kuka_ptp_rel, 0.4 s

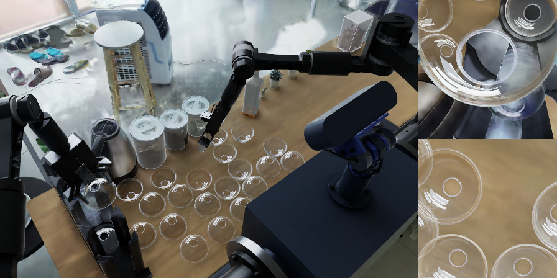R joints -1 69 -70 85 71 22, 536 -112 181, 25 19 -95, 47 -88 -5, 83. L joints -13 53 -62 75 -97 -36, 507 287 285, 0 -17 -98, -15 97 -17, 74. Camera -120 393 1114, 53 -42 -74, -62 -79 0

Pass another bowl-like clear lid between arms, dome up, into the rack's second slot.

R: PTP_REL {A1 -0.73, A2 6.26, A3 5.36, A4 -4.73, A5 4.43, A6 -1.20}
R: GRIP(84.4)
L: PTP_REL {A1 -0.48, A2 3.70, A3 0.97, A4 4.80, A5 -2.59, A6 4.44}
L: GRIP(74.5)
